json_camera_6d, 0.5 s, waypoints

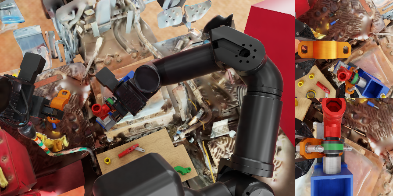R -95 54 1056, -18 25 95, 70 -65 31, 38. L -293 51 888, 12 22 97, 96 20 -17, 38. Camera 1167, 0 -44 -90
{"right": {"position": [-0.095, 0.054, 1.056], "rotation": [-0.692, -0.719, 0.057, 0.698, -0.647, 0.308], "gripper": 0.038}, "left": {"position": [-0.293, 0.051, 0.888], "rotation": [0.232, -0.954, 0.191, 0.965, 0.201, -0.170], "gripper": 0.038}}

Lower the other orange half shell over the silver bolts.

{"right": {"position": [-0.095, 0.064, 1.067], "rotation": [-0.637, -0.759, -0.136, 0.699, -0.643, 0.312], "gripper": 0.000}, "left": {"position": [-0.293, 0.051, 0.888], "rotation": [0.231, -0.954, 0.190, 0.965, 0.200, -0.170], "gripper": 0.000}}
